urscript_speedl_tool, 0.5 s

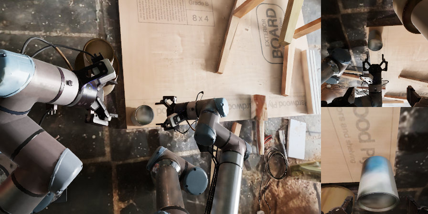R 257 983 116, -64 77 -2, 3 0 -100, 87. L 45 638 114, 65 76 2, -3 0 100, 88. Camera 1118, 27 95 15, 96 -27 0

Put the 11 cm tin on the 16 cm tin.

speedl(in_tool([0.000, -0.001, -0.001, 0.00, 0.00, 0.00]), a=5) # right
rq_move(0) # right
speedl(in_tool([0.061, 0.049, 0.275, 0.00, 0.02, 0.00]), a=5) # left
rq_move(0) # left
